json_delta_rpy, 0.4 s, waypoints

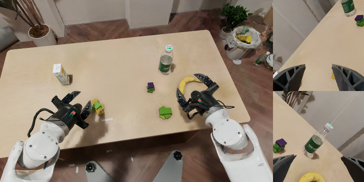R 503 -232 179, 92 22 -32, 37 -73 57, 79. L 488 181 167, 81 -35 -48, -58 -61 -53, 45. Camera 175 13 772, 47 -6 -88, -11 -99 1

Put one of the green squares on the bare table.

{"right": {"position": {"x": 2.2, "y": -3.2, "z": -1.7}, "rotation": {"roll": -18.0, "pitch": 14.4, "yaw": 9.4}}, "left": {"position": {"x": 9.5, "y": -8.5, "z": -15.3}, "rotation": {"roll": 18.9, "pitch": 8.6, "yaw": -13.6}, "grip": 0.56}}
